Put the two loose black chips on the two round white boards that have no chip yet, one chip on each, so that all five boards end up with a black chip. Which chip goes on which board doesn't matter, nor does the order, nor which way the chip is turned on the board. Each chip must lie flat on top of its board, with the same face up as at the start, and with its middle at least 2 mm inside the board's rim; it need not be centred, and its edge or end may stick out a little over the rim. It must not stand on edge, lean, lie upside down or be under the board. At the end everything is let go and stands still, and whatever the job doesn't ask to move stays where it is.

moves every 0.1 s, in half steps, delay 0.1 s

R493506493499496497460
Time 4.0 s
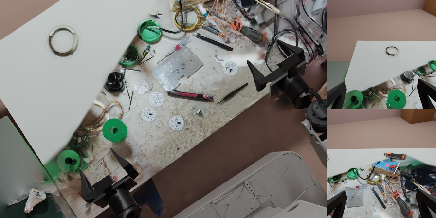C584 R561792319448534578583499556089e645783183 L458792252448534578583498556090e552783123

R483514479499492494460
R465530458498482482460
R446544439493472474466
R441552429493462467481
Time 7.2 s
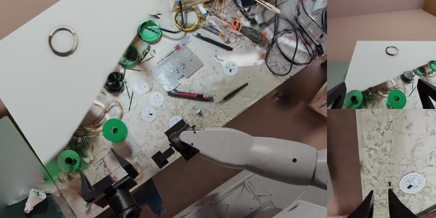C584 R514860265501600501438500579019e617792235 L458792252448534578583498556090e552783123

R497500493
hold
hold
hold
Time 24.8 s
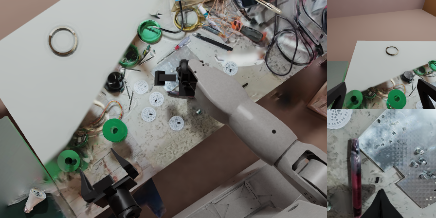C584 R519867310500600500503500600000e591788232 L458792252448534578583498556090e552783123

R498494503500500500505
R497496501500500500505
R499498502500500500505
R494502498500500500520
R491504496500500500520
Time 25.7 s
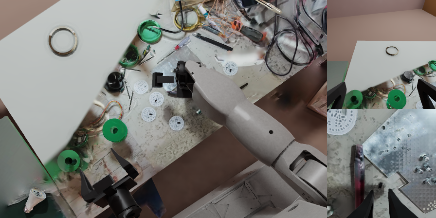C584 R517868309501600500503500600019e589788232 L458792252448534578583498556090e552783123

R498514499
R499510502
R502508501
R502508501
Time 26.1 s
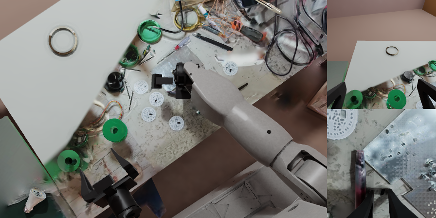C584 R517870308501600500503500600019e588788232 L458792252448534578583498556090e552783123

R500508500
R500506500
R500500500
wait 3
R501502503500500500486
R501504503500500500486
hold
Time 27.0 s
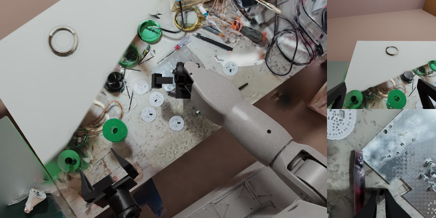C584 R517870308501600499503501600004e588788232 L458792252448534578583498556090e552783123

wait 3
R499488502
R499474502
R489450502500484500500
R477434502500466500500
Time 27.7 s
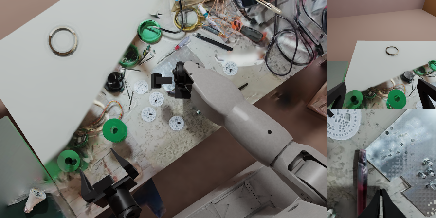C584 R515866307501600499499501600004e588788234 L458792252448534578583498556090e552783123

R459450509502454501500
R446470517503454502500
R440488511502452501500
R437494505500452500500
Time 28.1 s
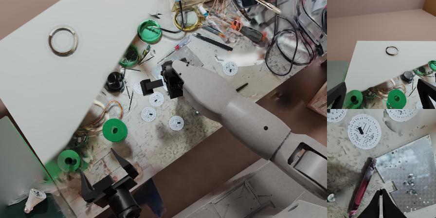C584 R506859308500600500465500594004e588786240 L458792252448534578583498556090e552783123

R436496504500452500500e473476561
R434494507500452500500e470472564
R435492515503454499500
R435494523503460499500
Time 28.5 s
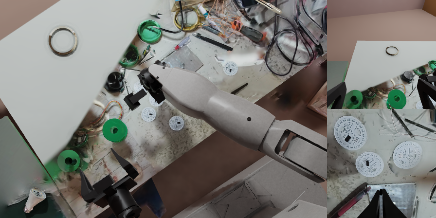C584 R492859307500600500435501576004e580781249 L458792252448534578583498556090e552783123

R441508510500474500500
R447520501500486500500
R467522493499494502500e468476520
R488522492e490486520
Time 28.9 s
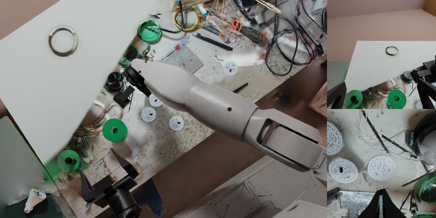C584 R482862308499600500425500566004e572776254 L458792252448534578583498556090e552783123

R506512506
R515508514
R506500509
R501498503
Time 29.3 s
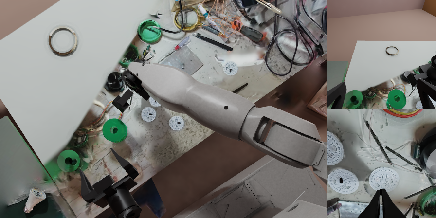C584 R483864308500600500425501566004e571774256 L458792252448534578583498556090e552783123

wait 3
R497504501
R494510498
R494508498
R497510498
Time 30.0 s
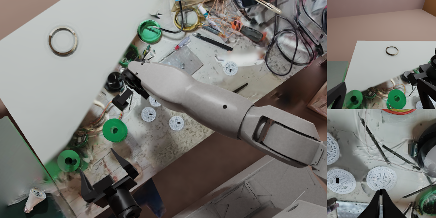C584 R482865309500600500426500567004e570774256 L458792252448534578583498556090e552783123

R497514498
R498510499e497492515
R499510497e501492517
R501512506
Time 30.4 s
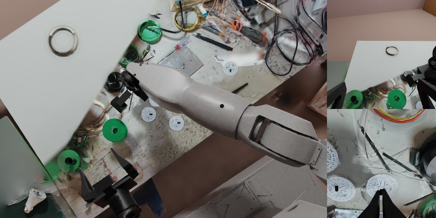C584 R480867306500600499425500566004e569773257 L458792252448534578583498556090e552783123

R505510510
R507510504
R504512500
R503512499
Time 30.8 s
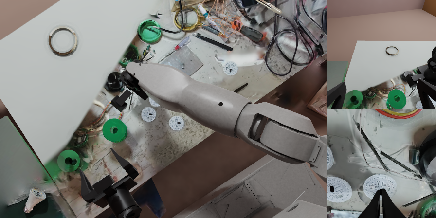C584 R482868309500600501426500567004e568772258 L458792252448534578583498556090e552783123

R502508497
Re502496511
Re504496512
R503500507
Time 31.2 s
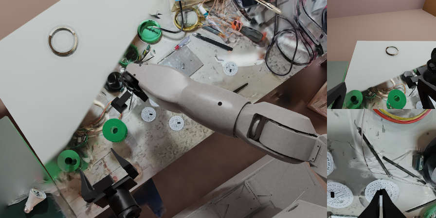C584 R481869306500600499425500566004e568771258 L458792252448534578583498556090e552783123

R506502509
R503502502
hold
hold
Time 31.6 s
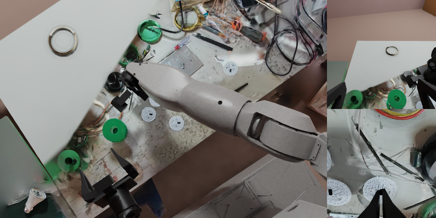C584 R481869308500600500426500567004e568771259 L458792252448534578583498556090e552783123

hold
hold
hold
R500496500500500500520
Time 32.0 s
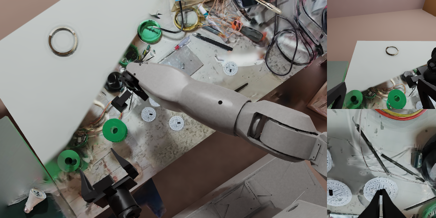C584 R481869308500600500425500567004e568771259 L458792252448534578583498556090e552783123

R499494502500500500520
R502482501500500500512
R500472500
R503442502
